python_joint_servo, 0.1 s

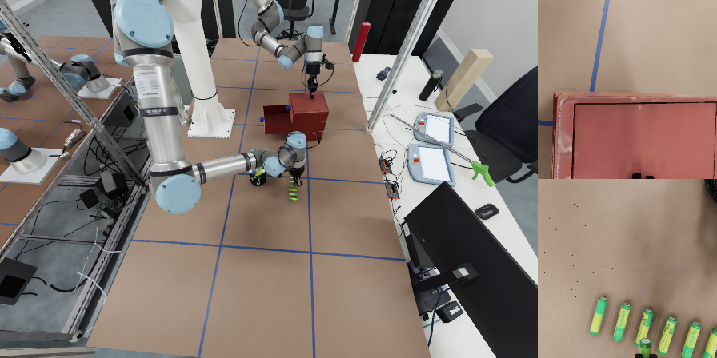R joints 53 -81 93 -67 120 -146, 524 -486 63, 9 1 -100, -25 97 -1, 9. L joints -46 -145 -75 -115 -128 -81, 596 -12 232, 6 -42 -90, 14 -89 43, 8. Camera 431 -1133 1009, -4 58 -82, 100 6 0
right.servo_j([0.932, -1.419, 1.619, -1.163, 2.095, -2.549])
right.gripper.move(0.009)
left.servo_j([-0.805, -2.534, -1.313, -2.011, -2.236, -1.414])
left.gripper.move(0.008)

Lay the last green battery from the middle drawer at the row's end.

right.servo_j([0.987, -1.497, 1.553, -1.061, 2.124, -2.357])
right.gripper.move(0.000)
